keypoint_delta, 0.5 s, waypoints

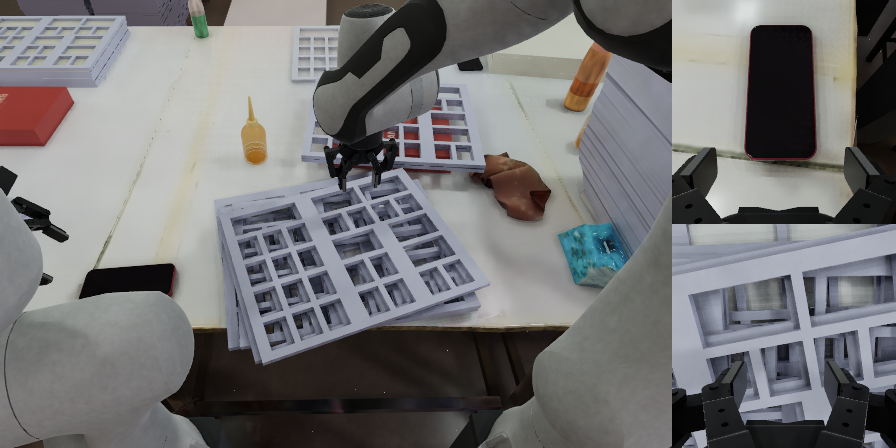R 51 587 630, 1 100 0, 98 -1 18, 54. L -483 608 454, 49 87 6, 12 0 -99, 85. Camera 714, 1 75 66, 100 -1 0

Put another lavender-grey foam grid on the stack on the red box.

R463493320504499487496500513 L500500500
